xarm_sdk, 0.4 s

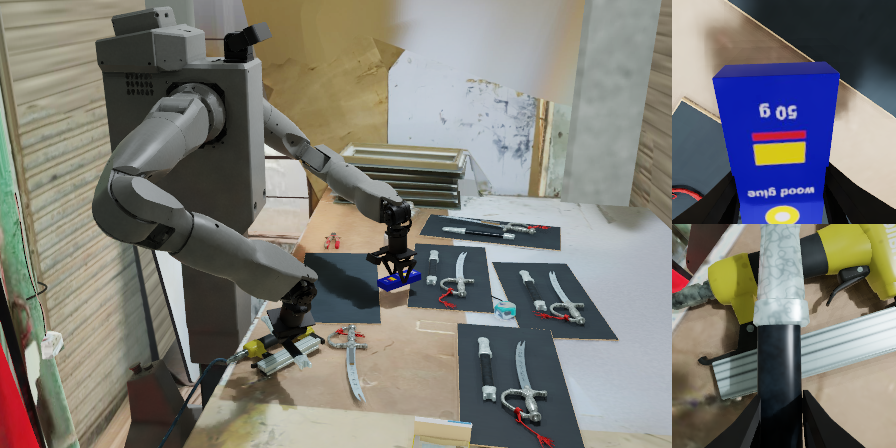R 264 -337 91, -27 41 -87, 85 53 -2, 24. L 538 107 67, 5 4 -100, -62 78 0, 49. Camera 540 -1752 914, -10 93 -34, 99 11 0
right.set_servo_cartesian([263.7, -337.4, 91.2, -178.9, -29.4, 121.2])
right.set_gripper_position(226)
left.set_servo_cartesian([537.7, 106.7, 66.7, -179.7, 3.8, -141.3])
left.set_gripper_position(467)

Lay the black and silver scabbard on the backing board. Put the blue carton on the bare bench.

right.set_servo_cartesian([268.8, -238.3, 97.4, -180.4, -30.3, 117.2])
right.set_gripper_position(0)
left.set_servo_cartesian([473.3, 223.9, 65.2, -180.2, 3.8, -132.1])
left.set_gripper_position(65)
